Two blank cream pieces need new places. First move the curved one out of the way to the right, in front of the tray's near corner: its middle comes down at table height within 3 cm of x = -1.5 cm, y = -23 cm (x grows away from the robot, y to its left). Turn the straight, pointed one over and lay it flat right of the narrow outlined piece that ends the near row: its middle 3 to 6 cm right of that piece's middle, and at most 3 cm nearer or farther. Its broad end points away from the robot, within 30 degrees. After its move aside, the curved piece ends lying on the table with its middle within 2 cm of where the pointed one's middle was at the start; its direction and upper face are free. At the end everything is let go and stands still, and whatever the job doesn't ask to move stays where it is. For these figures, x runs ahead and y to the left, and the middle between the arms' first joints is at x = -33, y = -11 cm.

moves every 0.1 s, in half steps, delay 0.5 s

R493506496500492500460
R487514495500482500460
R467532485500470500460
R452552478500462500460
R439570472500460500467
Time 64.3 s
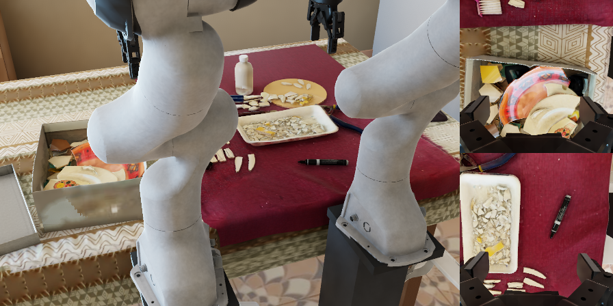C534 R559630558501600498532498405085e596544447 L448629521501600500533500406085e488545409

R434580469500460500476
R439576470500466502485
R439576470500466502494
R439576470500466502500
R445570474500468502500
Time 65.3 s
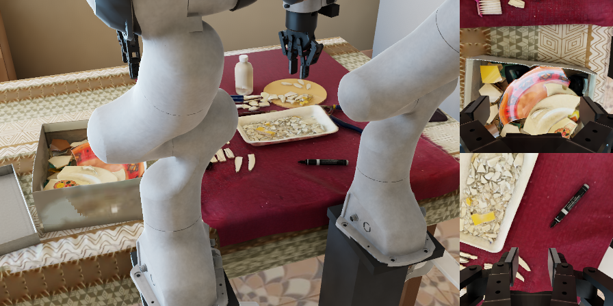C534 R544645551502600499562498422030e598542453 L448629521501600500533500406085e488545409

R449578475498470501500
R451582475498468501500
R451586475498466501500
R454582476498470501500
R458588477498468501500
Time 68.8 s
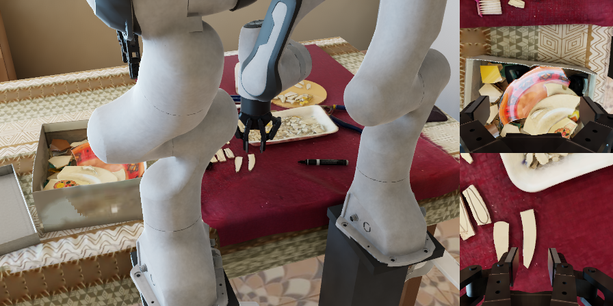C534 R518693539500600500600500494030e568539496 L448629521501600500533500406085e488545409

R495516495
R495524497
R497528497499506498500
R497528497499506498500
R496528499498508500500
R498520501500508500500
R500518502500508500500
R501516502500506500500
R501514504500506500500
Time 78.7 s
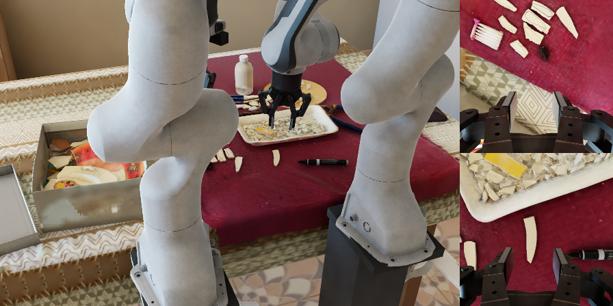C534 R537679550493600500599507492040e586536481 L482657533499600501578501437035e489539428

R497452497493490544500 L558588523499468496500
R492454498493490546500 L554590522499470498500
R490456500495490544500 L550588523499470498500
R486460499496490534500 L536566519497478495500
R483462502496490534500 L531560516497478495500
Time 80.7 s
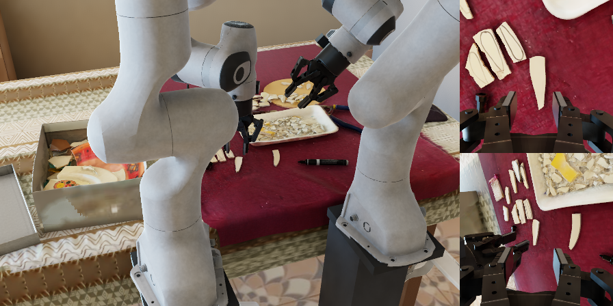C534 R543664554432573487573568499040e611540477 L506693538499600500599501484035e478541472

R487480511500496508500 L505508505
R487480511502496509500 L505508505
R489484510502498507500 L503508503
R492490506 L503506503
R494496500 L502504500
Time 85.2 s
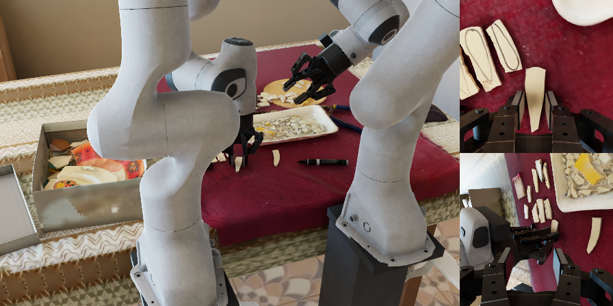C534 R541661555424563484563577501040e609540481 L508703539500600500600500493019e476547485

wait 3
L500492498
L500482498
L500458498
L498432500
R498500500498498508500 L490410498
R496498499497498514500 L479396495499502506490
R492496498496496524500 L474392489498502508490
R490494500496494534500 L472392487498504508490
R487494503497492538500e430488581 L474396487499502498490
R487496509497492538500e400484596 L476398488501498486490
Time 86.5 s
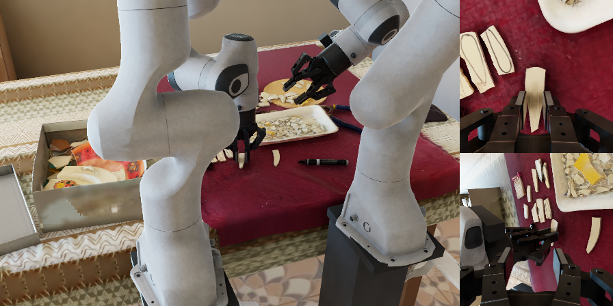C534 R541661555424563484564577501040e609540482 L510699540503600500600497494016e477546482

R484498513499492537500 L478406488503496472490
R483500516499492535500 L482410489503494462490
R481500518502492533500 L486418490505494454490
R481504520505492530500 L492422492506494450490
R479508519505492528500 L500428494507494448490
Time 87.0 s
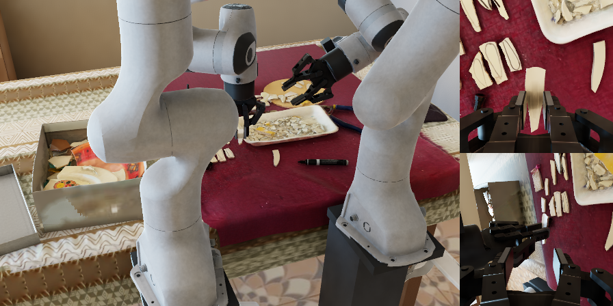C534 R539659552415549481550586499040e608540486 L509682543504600501600496496016e481539464

R475510516505492528500 L505432495507494446490
R467506515505494530500 L509436498507494446490
R466504514504496532500 L512438501510494445490
R462498513505496536500 L513440505510494443490
R460494513505498538500 L516442508513494441490
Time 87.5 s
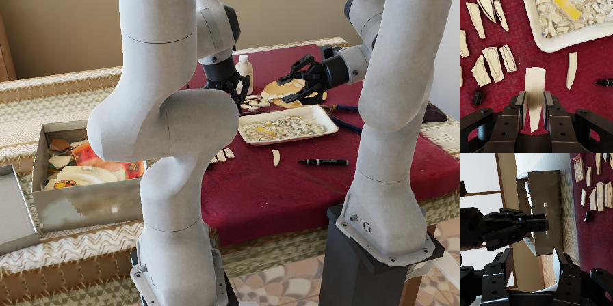C534 R534656550406524475526596495040e587539502 L504667545529596506596471503016e484536449

R460492513505498538500 L516446510513494441490
R458492512505498538500 L515448514513494441490
R460494513504500534500 L515456514512494443490
R463496515505502528500 L513464516513494448490
R471498517506504524500 L513468516512496453490
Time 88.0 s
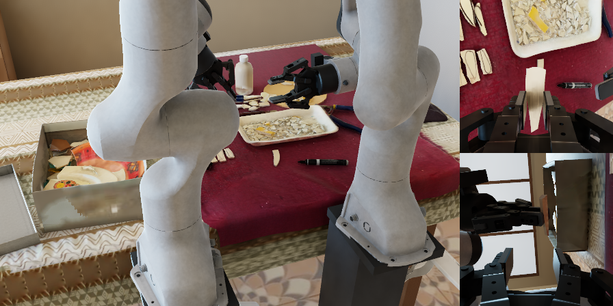C534 R527654547405506470508599494040e566546515 L502659546556582513582443509016e481536446

R476498521506504516500 L514470518513496456490
R480498522507506512500 L514470518513496458490
R480498522508506510500 L514470520514494460490
R484498523508508508500 L512472519513496466490
R483496520508508508500e494508507 L509470521514494460490
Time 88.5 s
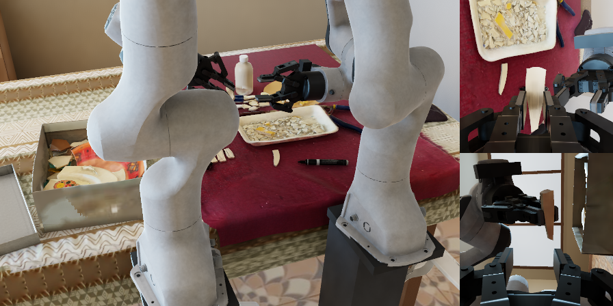C534 R520651544407488466490599491040e559552523 L502654547577561520560421511016e477536448

R479496517508506508500 L509468521516492452490
R481494518508506508500 L507468522517490451490
R483494518509508506500 L505474522516490452490
R488494522509508506500 L503476521515492467490
R490496522509508506500 L505476522514496477490
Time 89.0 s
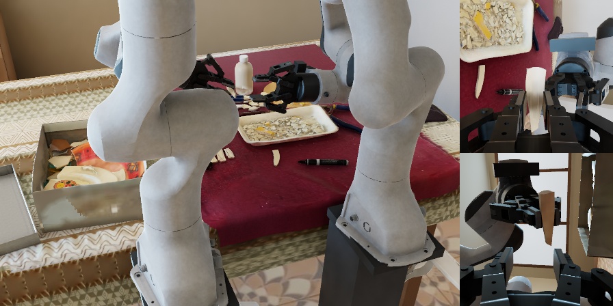C534 R517651544407485466487599490040e557554524 L502652547587543525541410512016e473537455

R490498522507508506500 L505472522514498485490
R490498522507508506500 L505468522513498489490
R494498517507506504500 L505468520513498489490
R497500512505504503500 L505468520513498489490
R500500506 L503476513510498492490
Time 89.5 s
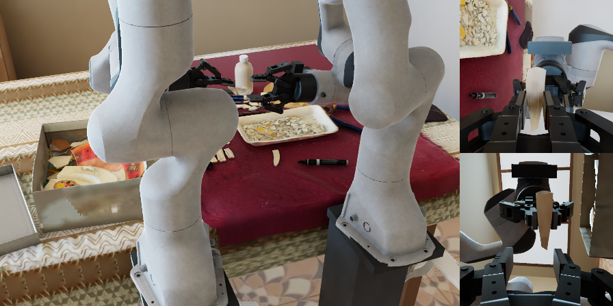C534 R515650543408484465486599490040e557554524 L503652547592525530522403511016e469538463

L502486509507498496490
L503494505
L504500501
hold
hold
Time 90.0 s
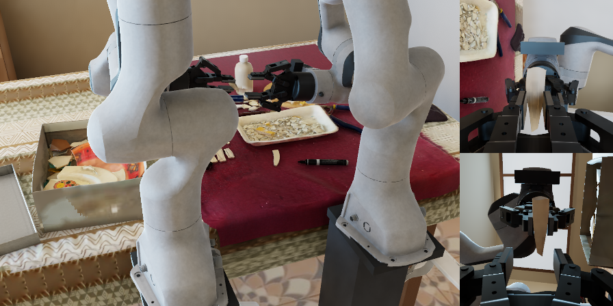C534 R514650546407483468484599494040e557554524 L503649549593519532517402507016e468539464

hold
R502504500
hold
hold
hold
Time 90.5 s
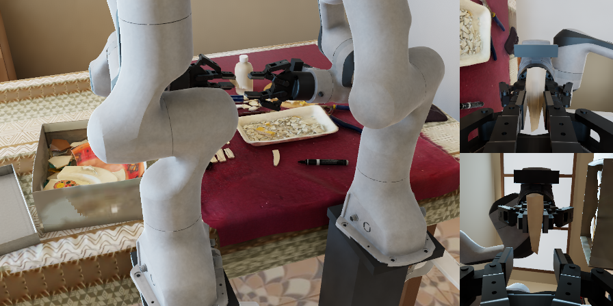C534 R514649546407483468484598494040e557554524 L503648550593517532516401505016e468539465

hold
hold
hold
R492498498
R487498495
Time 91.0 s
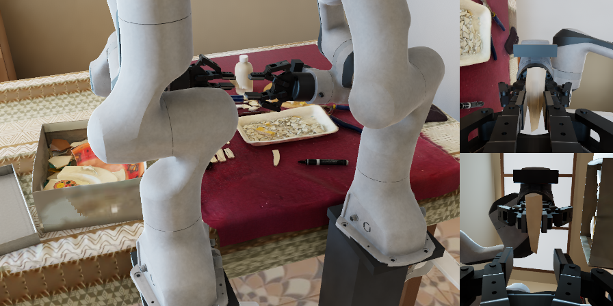C534 R514650546407483468484598494040e556554524 L503648550593517532516401505016e468539465

R479498493
R474496487
R471496484
R473498483
R473498483
R475498483
R479498484
R483498485
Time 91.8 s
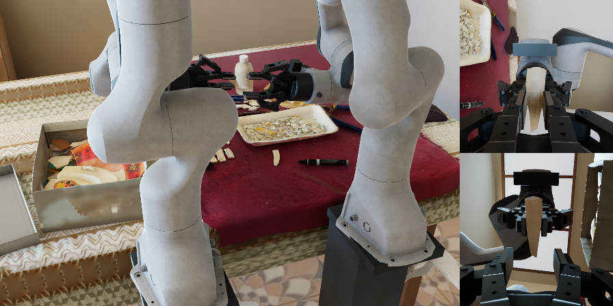C534 R513650546407482468483598494040e556554524 L503648550593517532516401505016e468539465

R484498488
R488498489
R490498489
R490498489499500496460
R490498489499500496460
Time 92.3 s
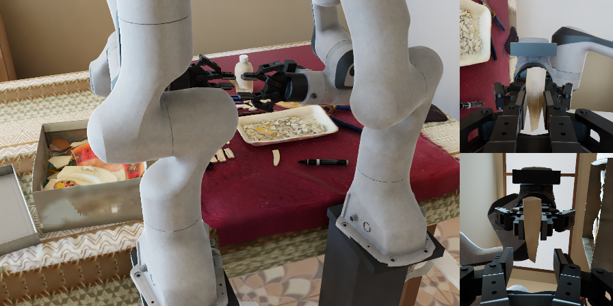C534 R509650545407481467482598494040e554554523 L503648550593517532516401505016e468539465

R490498491499500496463
R493496494499502498472
R497494497499502498481
R499500498499500498490
R499500498498500500490 L502496499
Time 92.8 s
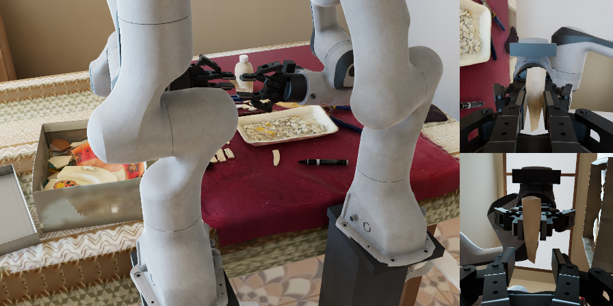C534 R509650544407481467482598494032e554554523 L503648550593517532516401505016e468539465

R499500498500498500490 L502496499
L502496499
L502496499
L502496499
L502496499
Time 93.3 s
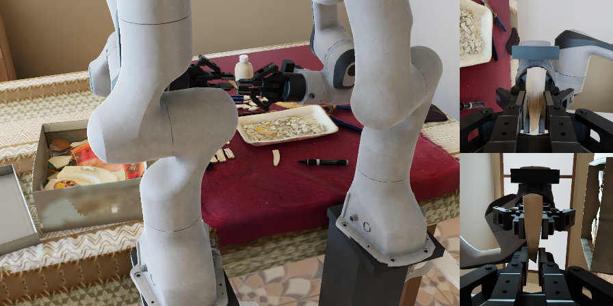C534 R508649544407483469484599495010e556552521 L503649550593518533517402505016e468539465

L502496499
L502496499
L502498499
L502498499498502500526
L502498499498502500526
L502498499498502500525
L500498498500500500515
R506500508 L496500499500500500506
R508500510 L496502499
R508500510 L496502499
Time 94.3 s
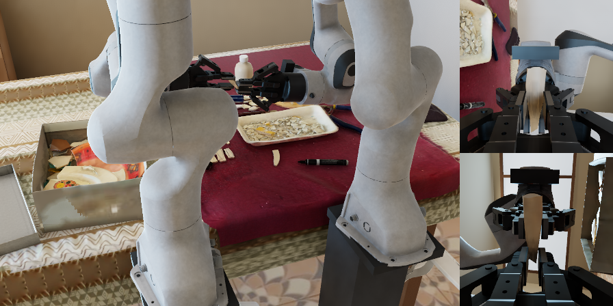C534 R508649543407483468484599494010e556552521 L503649550593518533517402505022e468539465

R508500508 L496502499
R508500508 L496502499
R507500504 L496502499
R504500501 L496502499
L496502499
hold
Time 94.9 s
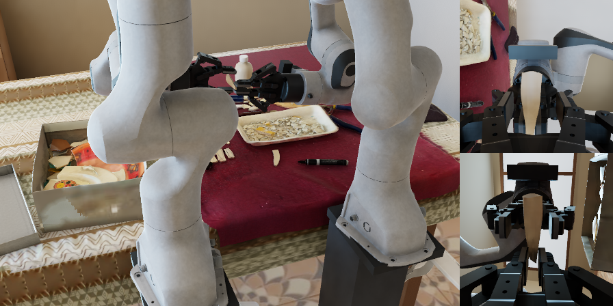C534 R507649543407483467484598494010e556552521 L504648550593518532517402505042e468539464

hold
R501502496504498491490 L493500496
R503502497509496482490 L487500495
R506504500515496467490 L466494487
R506498501519496457490 L449490483
R508490500522496454490 L427486478
R511484497523498456490 L416480475
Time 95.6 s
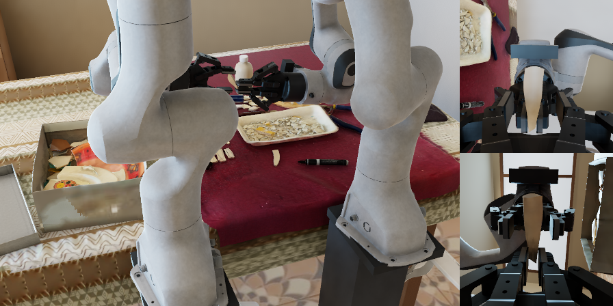C534 R508649544407483468484599495010e557551520 L503648550593518532517402506042e468539464

R514488493523500458490 L409476475
R517494490523500458490 L409474475
R514508487521500458490 L411474478
R508518484521500458490 L413476478
R499530481523498456490 L422478482
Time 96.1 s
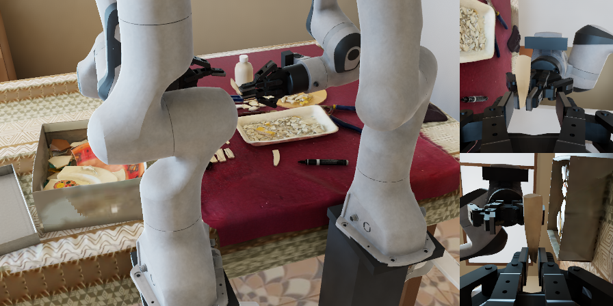C534 R511654546408510463509599506010e565545511 L495648546593518532517402506042e466539463

R493542478524496454490 L429480486
R491552477522496454490 L446484493
R491560477522496452490 L458488496
R493570480522496452490 L471494501
R495576480523496450490 L481496503
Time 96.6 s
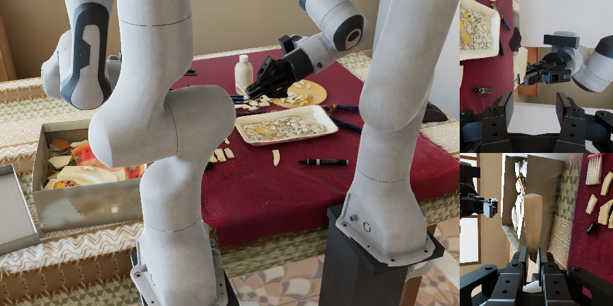C534 R515657548416543465537590521010e587538497 L478644540593517533516402506042e463539460

R496582483523494450490 L488500505
R502590484523494448490 L492500508
R505598487522494446490 L494500509
R509602490522496444490 L494500509
R510602492522496444490 L494502509
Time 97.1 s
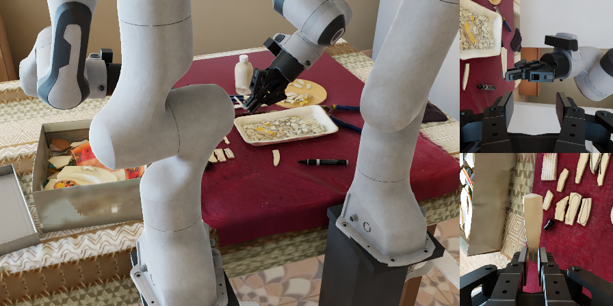C534 R514667547434570472561571535010e590537493 L469642537593518533517402506042e461539459

R510598494524496446490 L494502509
R507572498518496461490 L497502505
R506566501518496461490 L497502503
R507558506518498461490
R505546505517500467490
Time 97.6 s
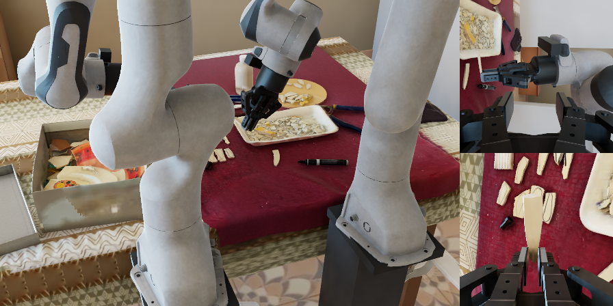C534 R514681546460590482577544546010e578537494 L469641537593518533517402506042e461539459

R503544503516500471490
R505540503515500475490
R507538506512500476490
R507534506510502484490
R505532505507502489490
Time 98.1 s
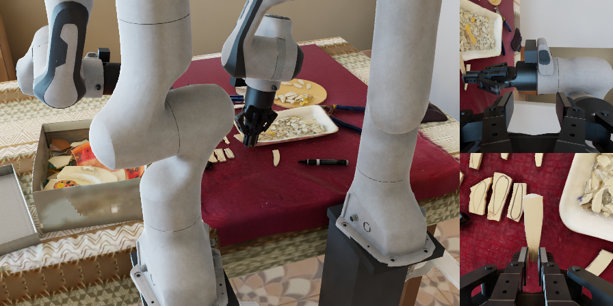C534 R515693545485599492583517553010e563540496 L468642538593517532516402506042e460539460

R505530505505502495490
R503526505
R501524502
R500522500
R502518500
